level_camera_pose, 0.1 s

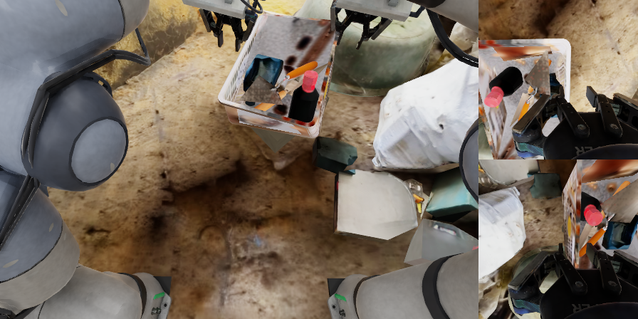R 267 499 588, 0 100 3, -94 -1 34, 46. L -40 508 598, -3 100 -4, -93 -2 36, 45. Camera 769, -2 89 45, 100 3 0
R567625397500600503406499534046 L490627400497600496407498536045

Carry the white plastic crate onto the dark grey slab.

R569627395500600500405500532046 L489630398498600493407500536046
